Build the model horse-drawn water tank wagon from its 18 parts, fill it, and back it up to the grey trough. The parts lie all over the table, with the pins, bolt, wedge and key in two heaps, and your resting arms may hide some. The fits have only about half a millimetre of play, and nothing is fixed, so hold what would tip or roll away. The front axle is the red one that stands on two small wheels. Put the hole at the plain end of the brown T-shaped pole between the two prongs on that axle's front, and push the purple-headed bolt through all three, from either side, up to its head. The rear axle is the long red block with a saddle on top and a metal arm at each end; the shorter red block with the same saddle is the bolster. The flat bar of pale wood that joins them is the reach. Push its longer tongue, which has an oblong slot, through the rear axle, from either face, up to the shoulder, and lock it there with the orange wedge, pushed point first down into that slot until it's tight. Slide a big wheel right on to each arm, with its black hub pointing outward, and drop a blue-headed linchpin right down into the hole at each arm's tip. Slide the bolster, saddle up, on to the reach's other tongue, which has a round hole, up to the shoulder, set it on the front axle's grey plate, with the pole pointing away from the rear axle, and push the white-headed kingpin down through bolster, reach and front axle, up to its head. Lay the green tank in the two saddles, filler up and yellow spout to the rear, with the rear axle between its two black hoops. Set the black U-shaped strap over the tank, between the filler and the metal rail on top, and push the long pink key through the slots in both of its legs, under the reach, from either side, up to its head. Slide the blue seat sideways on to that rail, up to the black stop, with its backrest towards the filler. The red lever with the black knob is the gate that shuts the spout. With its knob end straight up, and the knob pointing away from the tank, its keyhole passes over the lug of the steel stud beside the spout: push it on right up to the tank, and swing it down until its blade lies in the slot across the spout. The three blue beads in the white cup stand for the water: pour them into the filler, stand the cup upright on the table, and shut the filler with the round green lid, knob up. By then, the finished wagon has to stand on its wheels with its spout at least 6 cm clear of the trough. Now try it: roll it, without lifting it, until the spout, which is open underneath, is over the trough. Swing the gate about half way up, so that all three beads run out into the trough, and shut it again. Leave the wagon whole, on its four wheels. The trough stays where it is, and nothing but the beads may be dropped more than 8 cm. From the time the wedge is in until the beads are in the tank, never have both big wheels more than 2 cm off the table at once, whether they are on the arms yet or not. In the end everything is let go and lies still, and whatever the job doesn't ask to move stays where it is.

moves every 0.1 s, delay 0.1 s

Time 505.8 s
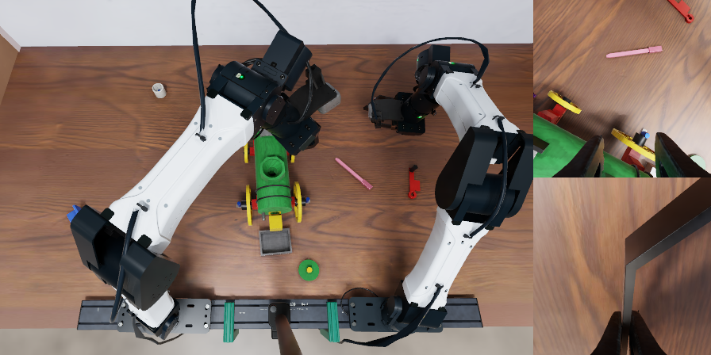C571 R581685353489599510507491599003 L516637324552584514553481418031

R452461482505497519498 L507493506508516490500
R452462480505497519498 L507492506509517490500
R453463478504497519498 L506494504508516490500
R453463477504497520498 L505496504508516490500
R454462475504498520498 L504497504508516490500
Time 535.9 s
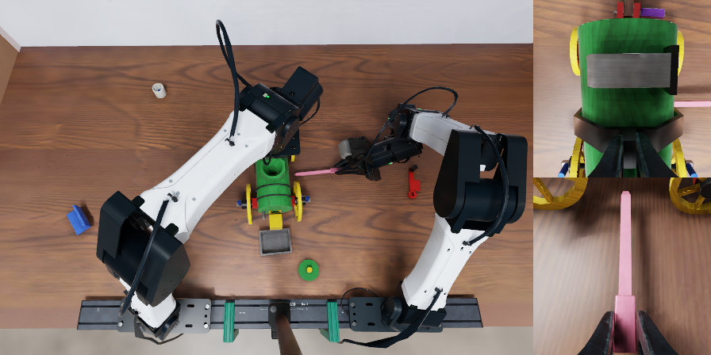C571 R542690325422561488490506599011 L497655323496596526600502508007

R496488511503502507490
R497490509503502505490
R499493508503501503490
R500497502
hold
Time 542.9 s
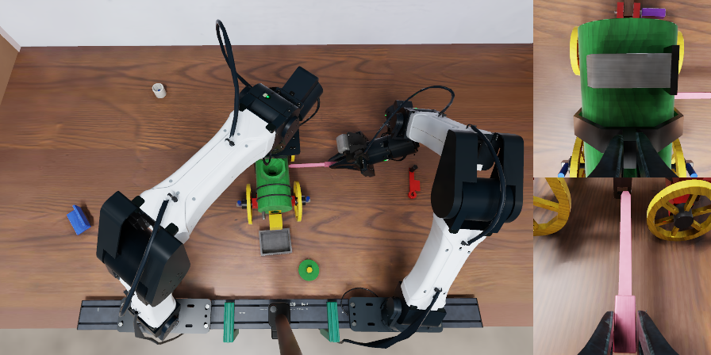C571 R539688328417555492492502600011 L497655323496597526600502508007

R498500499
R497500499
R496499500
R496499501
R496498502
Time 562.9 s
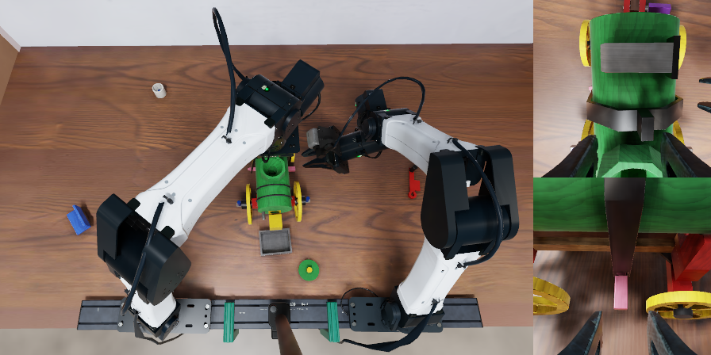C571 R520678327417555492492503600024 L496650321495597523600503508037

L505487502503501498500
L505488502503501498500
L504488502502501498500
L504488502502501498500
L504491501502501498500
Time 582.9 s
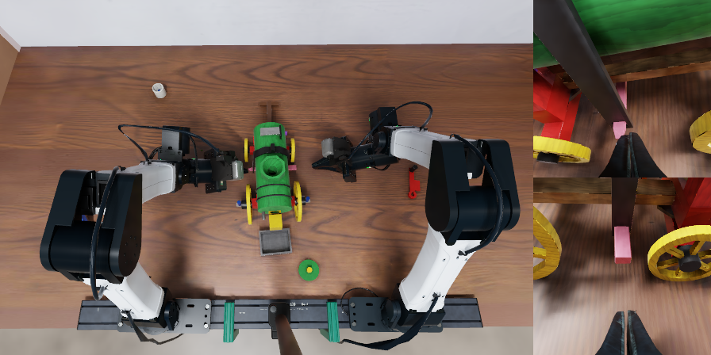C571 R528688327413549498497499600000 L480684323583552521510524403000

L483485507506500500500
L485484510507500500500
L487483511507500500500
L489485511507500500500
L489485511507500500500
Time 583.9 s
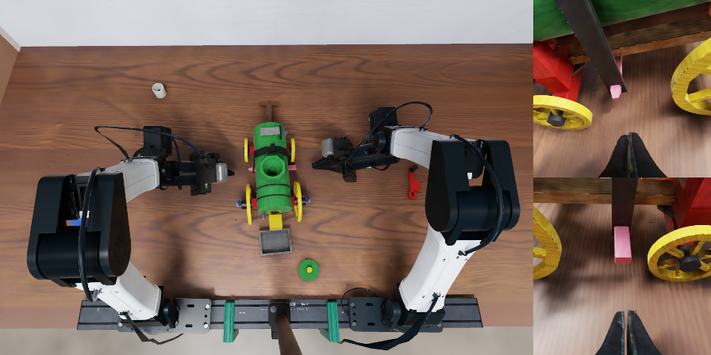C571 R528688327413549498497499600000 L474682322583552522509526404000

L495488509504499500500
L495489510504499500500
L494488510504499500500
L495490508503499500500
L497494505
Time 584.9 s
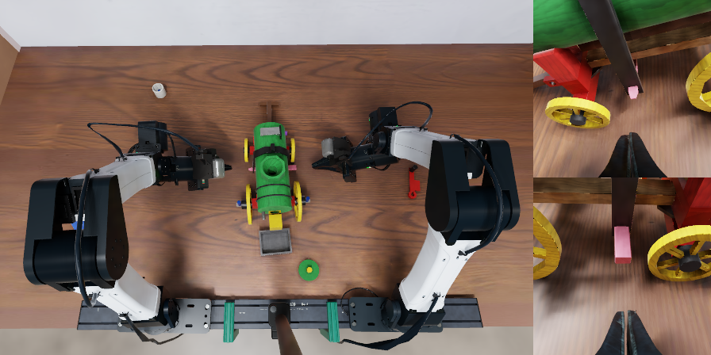C571 R528688327413549498497499600000 L472679324583551524510530405000

R489498540
R487496541
R486496536
R486497530
R488497525
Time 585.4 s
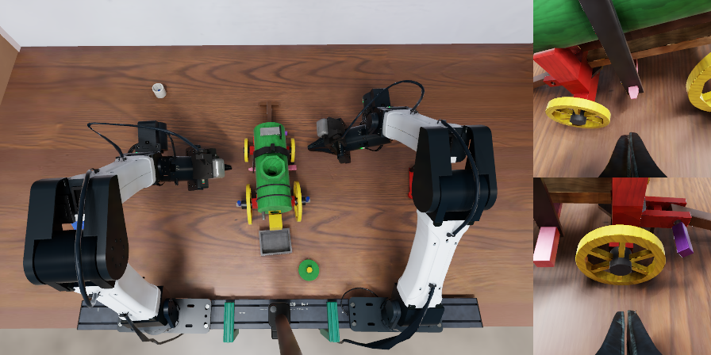C571 R525689342412548498498499600000 L472678325583551524510530405000

R489497521
R490497517
R491497514
R491498512
R491498511
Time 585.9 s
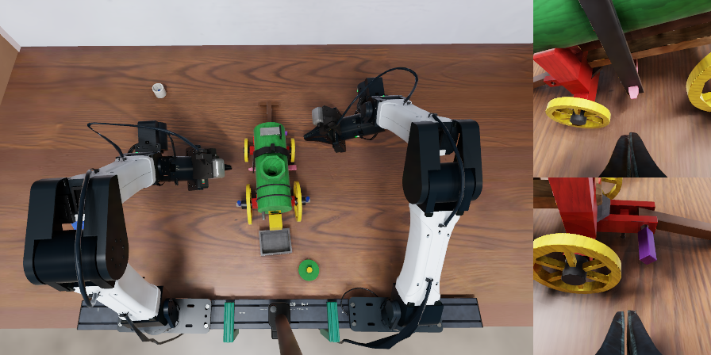C571 R523689349412548499498499600000 L472678325583551524510530405000

R491498511
R491498511
R492498510
R493497506
R494497504
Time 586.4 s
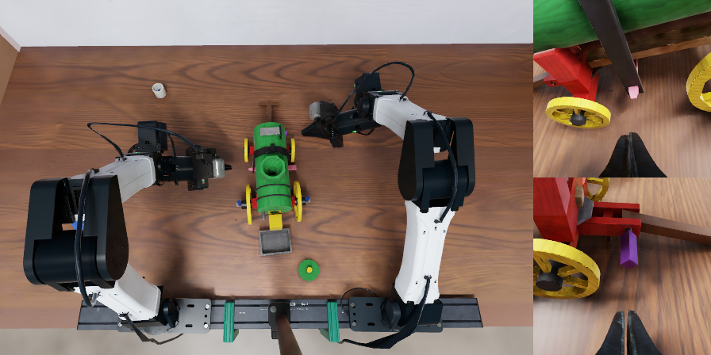C571 R522689352412548498498500600000 L472678325583551524510530405000

R494497503
R494497503
R494497503
R496498502
R498500502
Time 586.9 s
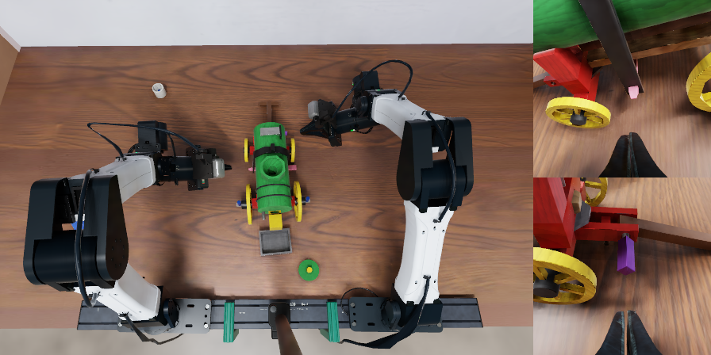C571 R520688352412548498497499600000 L472678325583551524510530405000

hold
hold
hold
hold
hold
R495503500
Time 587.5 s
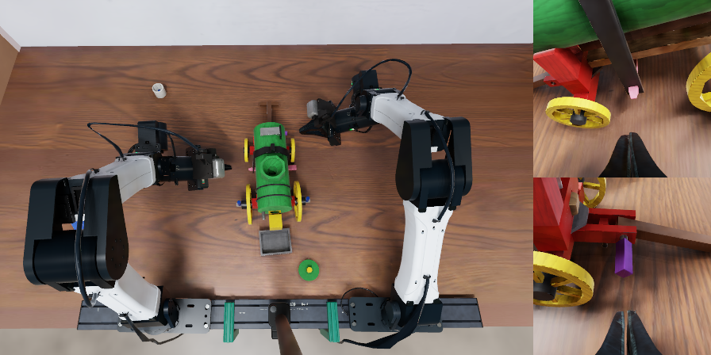C571 R520689353413548498498499600000 L472678325583551524510530405000

R490505500
R486507499
R486509498
R491509496
R494510495
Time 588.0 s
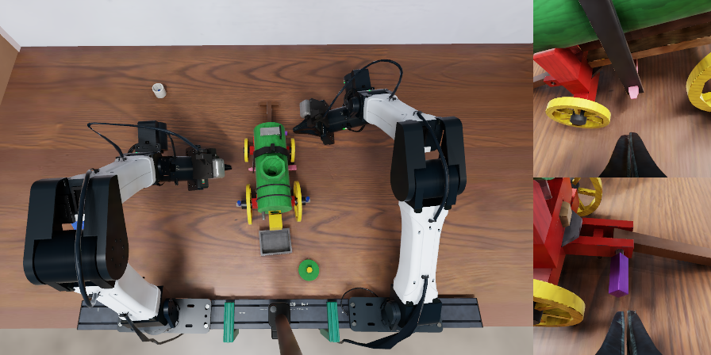C571 R515689354413548498497497600000 L472678325583551524510530405000

R495511494
R497510494
R499510493
R501509493
R501508494
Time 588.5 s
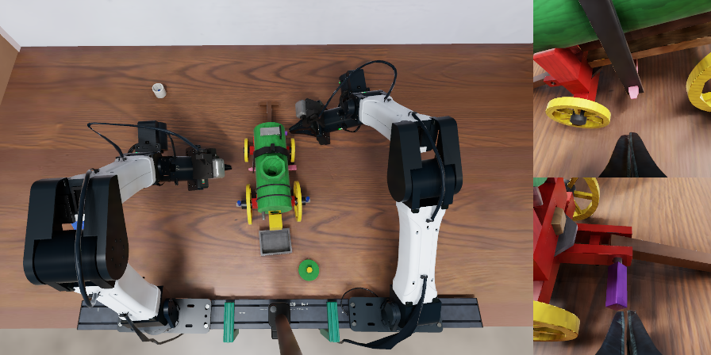C571 R513690354413549498497498600000 L472678325583551524510530405000

R501508494
R501507494
R501506495
R500503497
R497501499
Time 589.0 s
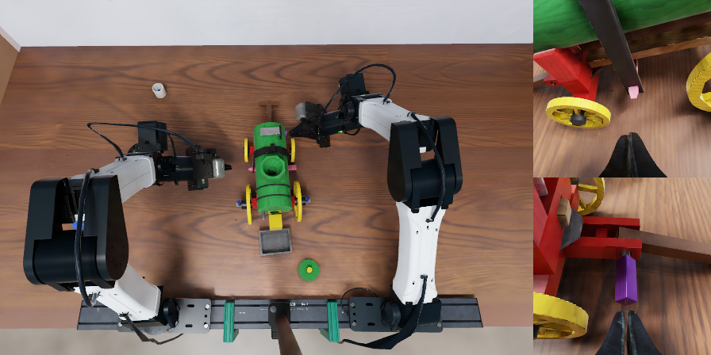C571 R514692352413549498498500600000 L472678325583551524510530405000

R495500500501500501500
R493499500
R493499498
R495498499
R496498499
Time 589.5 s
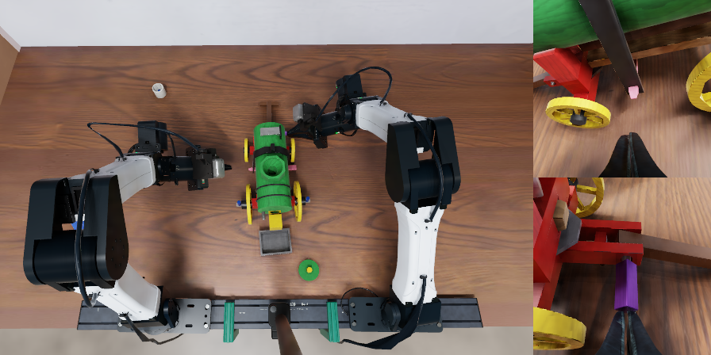C571 R512693352412548498497499600000 L472678325583551524510530405000

R498497500
R499497500
R499497500
R499497500
R499497500
R499497500
R499498500
R500498500
R500497500
R500497501
R500497501
R500497501
R500497501
R505497501
R511498502
R516496502
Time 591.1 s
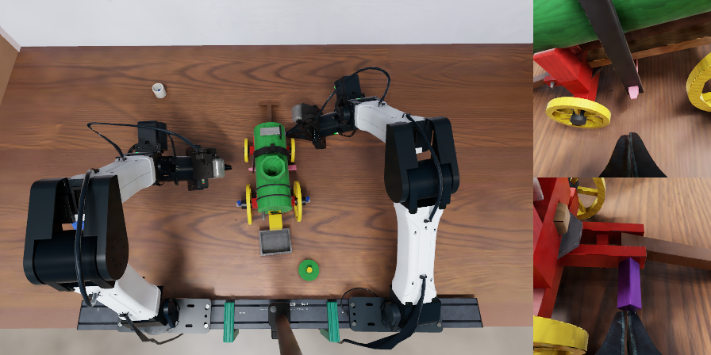C571 R511693351412548498497500600000 L472678325583551524510530405000

R518494503
R519492506503500500500
R516490508504500501500
R512489509505500501500
R511488509505500501500
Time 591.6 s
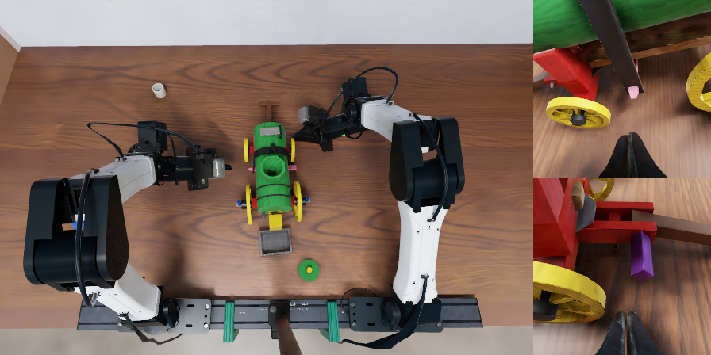C571 R516694350413549496497503600000 L472678325583551524510530405000

R512488509504500501500
R513487509505500501500
R512487510505500502500
R509488509505500502500
R506488510505500502500
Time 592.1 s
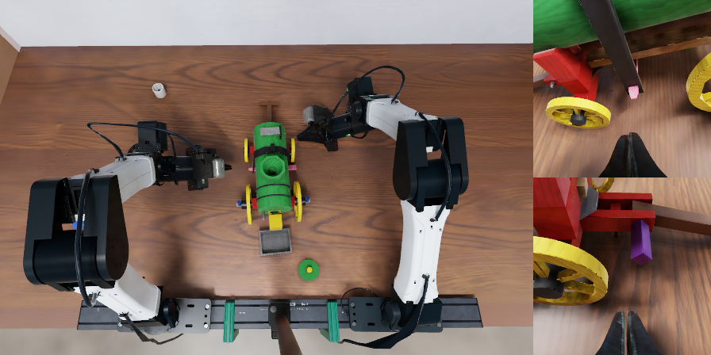C571 R519693350413550496497503600000 L472678325583551524510530405000

R504488509504500502500
R504488509504500502500
R504488509504500502500
R504489508504500502500
R503491507503500502500
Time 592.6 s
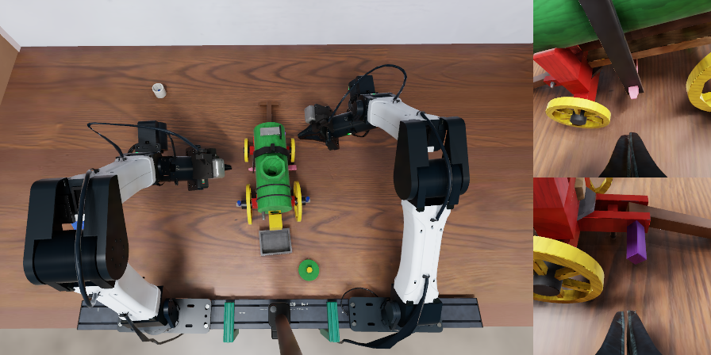C571 R520692351413549497497500600000 L472678325583551524510530405000

R502494504
R500496502
hold
hold
hold
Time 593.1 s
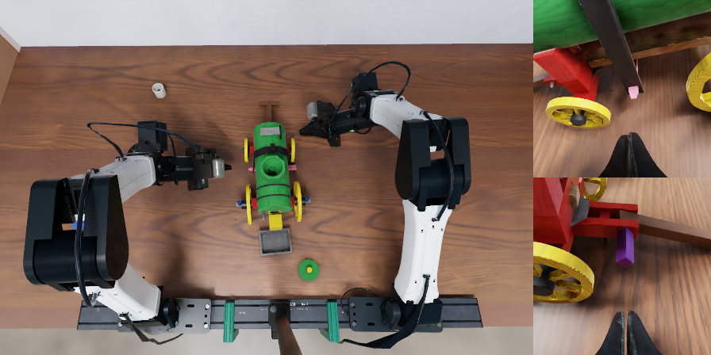C571 R520690352412548498497499600000 L472678325583551524510530405000

R514498501500502493536 L488501503496493502524
R528497501501505486536 L476503507492487504524
R540496503503506479520 L466504508489481506515
R547494503505506475500 L463503508488479507500
R549498498503506473500 L463501507489478507500
R550504495502505472500 L463499506489478506500
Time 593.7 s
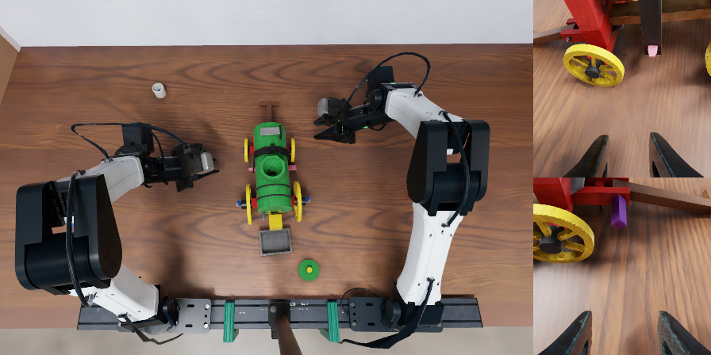C571 R534686353423564504504498600036 L460681327574559533528518406024

R537508493500504478500 L474499503492484505500
R538510489499503478500 L475500501491484504500
R541510485497503477500 L472499500491482505500
R537508486498503480500 L475498500493484504500
R540505487498503480500 L474498499493484504500
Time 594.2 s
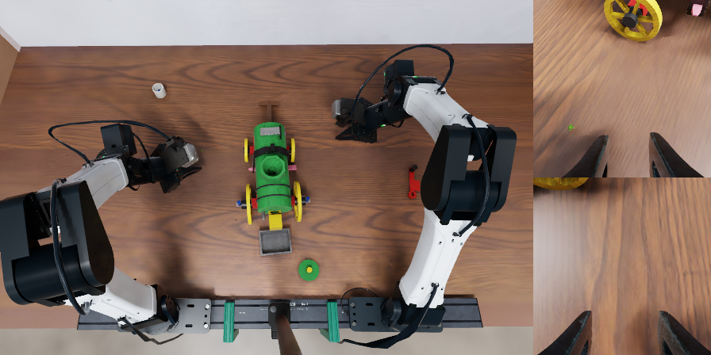C571 R547686352439579507507497600036 L449682327564565541546510412024

R543504483497503478500 L473500496492483504500
R538505484497502480500 L475500496493484504500
R541504482497502479500 L474499495493483504500
R544504479496502478500 L473500493491482503500
R540505479495502480500 L476501492492484502500
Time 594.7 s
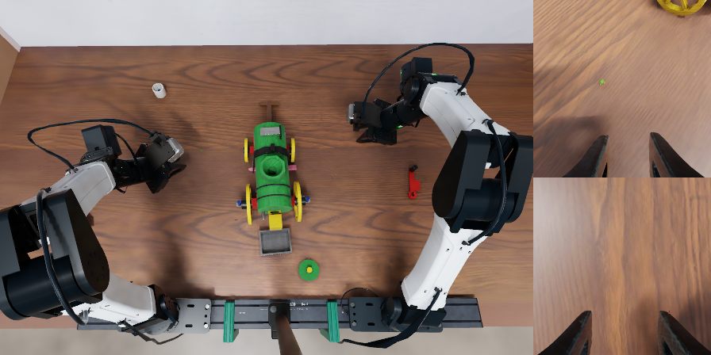C571 R562685347459591507510497599036 L438681327552572547564504423024

R543503478495502479500 L475501492492483503500
R544503476494502478500 L473501491492482503500
R541502476495502480500 L475500491493483503500
R543501475494502479500 L475500490493483503500
R544500472493501478500 L474501488493482502500
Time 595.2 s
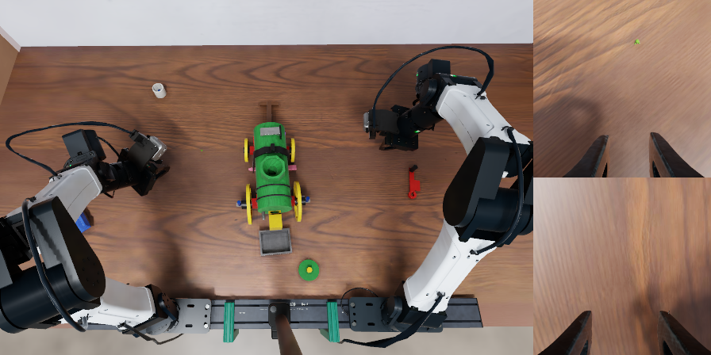C571 R575684342476597505513498599036 L428682325541577549577499436024

R540501473493501480500 L476501488493483502500
R542500471493501479500 L474501485492481502500
R543500469492501478500 L473501483492479502500
R536500473492500482500 L478501486493483502500
R530501477493500484500 L476501484493481502500
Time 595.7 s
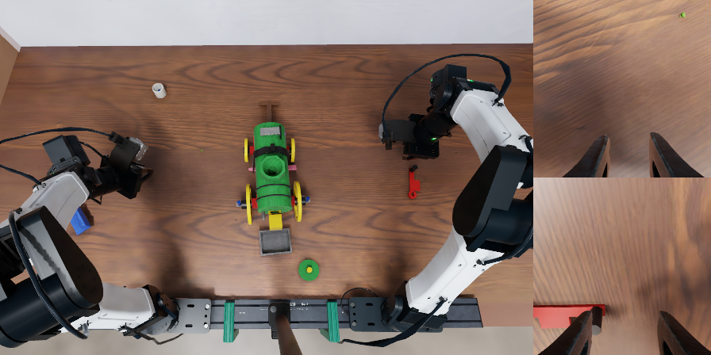C571 R590682334498600499515501599036 L416681321528581551590496457024

R525501479494500486500 L473501481492479502500
R518502482495500489500 L467500478492475503500
R513501487496500492500 L467500476491474503500
R509502489497499494500 L468501474491474502500
R507502490497499495500 L468501473491473502500
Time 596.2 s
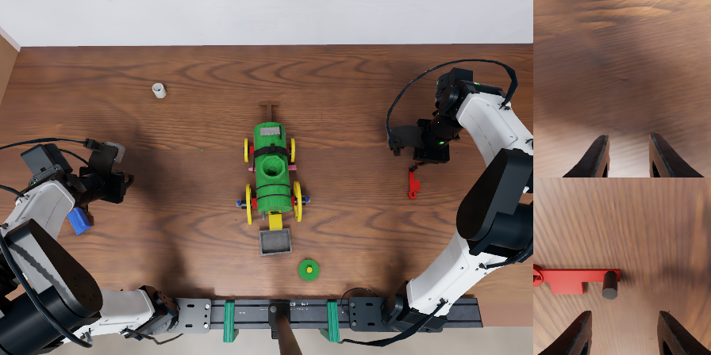C571 R594682331506600496515503599036 L405681314513586549599494484024

R506502490497500495500 L468500472492473502500
R506502491497500495500 L470500471492473502500
R505501493498500496500 L471500469493473502500
R503501496 L472500468493472502500
R502500498 L474499467493473502500
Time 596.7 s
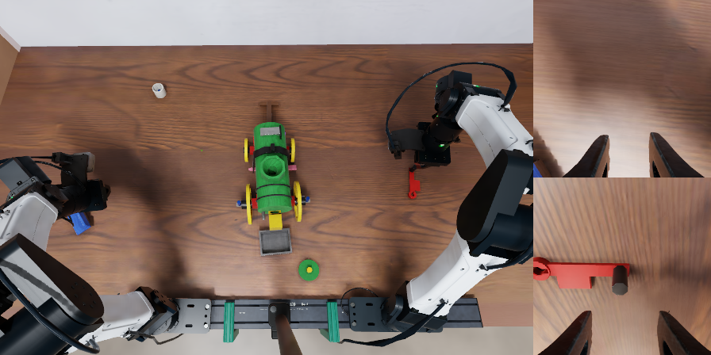C571 R596682329509599494515505599036 L392680304497590544598495517024

L477499469493475502500
L483500474494480502500
L487500477495483502500
L489500479496485503500
L491499481496487503500
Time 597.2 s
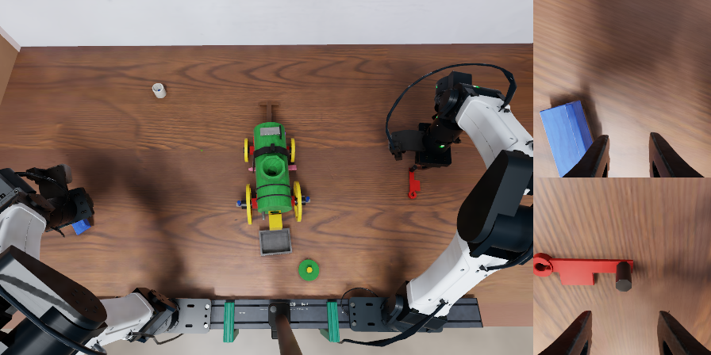C571 R596682328510599493515505599036 L385679295486592537591497541024

L493500482497488502500
L494500484497490502500
L496501486497492502500
L497501486497492502500
L496500486497492502500
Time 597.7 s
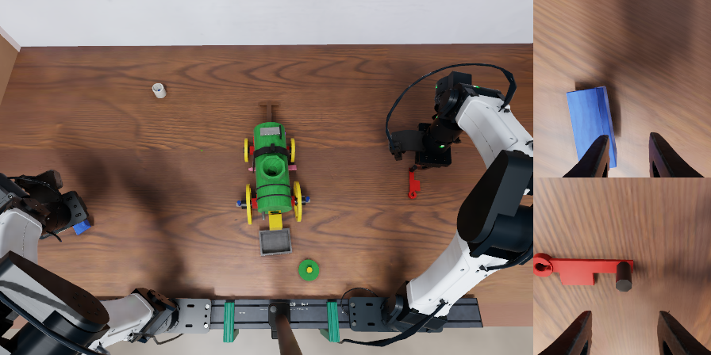C571 R596682328510599493515505599036 L383679292482592534587499549024

L496500485497492502500
L498500487497493502500
L499500490498495502500
L500501491498496502500
L501501492498497502500
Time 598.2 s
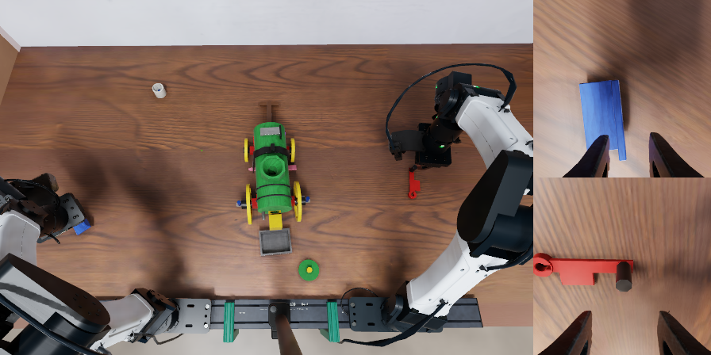C571 R596682328510599493515505599036 L382678290480593532584500554024

L501501492498497502500
L501501492498498502500
L501500494
L500500497
hold
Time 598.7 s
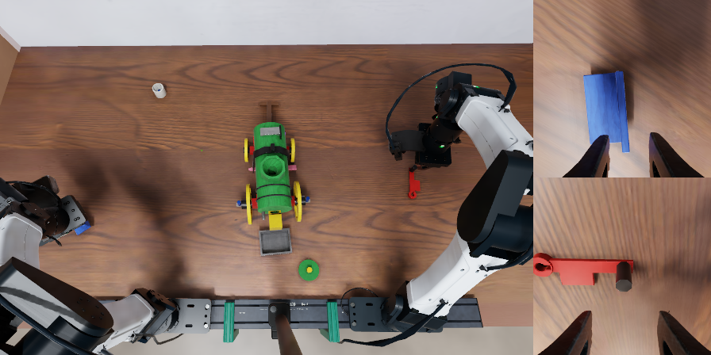C571 R596682328510599493515505599036 L382678288478593530583502555024

hold
hold
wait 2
R500510499 L498509504501498500500
R501518499 L496516507500496500500
R501518498 L498519506499495499500
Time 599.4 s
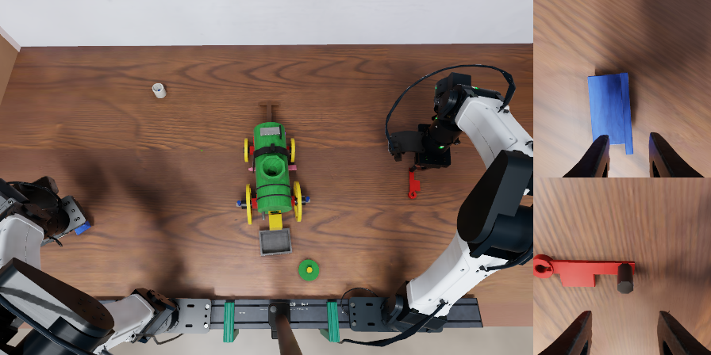C571 R596684328510599494515505599036 L380679289475592531582503557024

R501518498 L500523503498496497500
R501519499 L502522503498497497500
R501519499 L502520504498498497500
R501517498 L503516503498499497500
R501518497497500501500 L503515503
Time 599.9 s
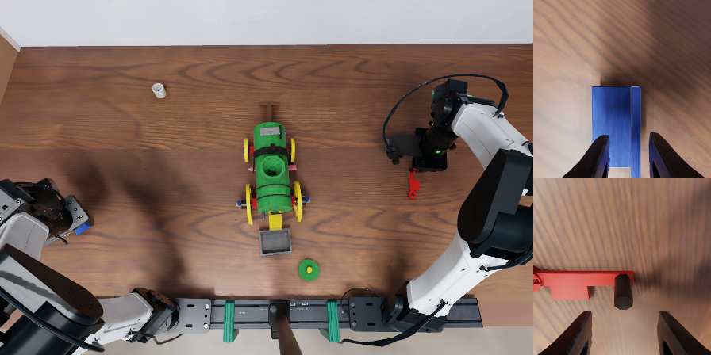C571 R596687328510599496515503599036 L379684289474592529579502562024

R501520498497500501500 L503515503
R500521497496500501500 L504516503
R500521497496500501500 L505516502498501498500
R500522497496500501500 L504515503498501498500
R500521497496500501500 L504513502498502498500
